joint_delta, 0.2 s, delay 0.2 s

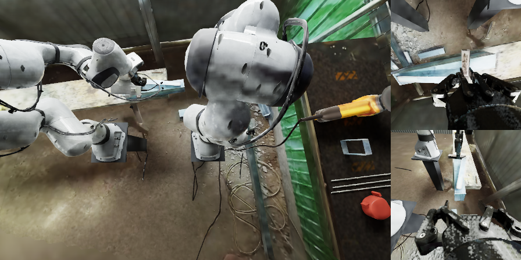R joints -25 -5 9 -159 52 116 25, 306 -211 125, -11 76 -65, 99 14 0, 88. L joints -50 -18 15 -169 10 151 -44, 262 96 107, 0 1 -100, 3 100 1, 22. Camera -90 -208 936, 13 -1 -99, -1 -100 1

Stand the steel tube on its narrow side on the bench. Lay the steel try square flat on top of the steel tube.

R501500500500500500500499 L493533506500491534507482
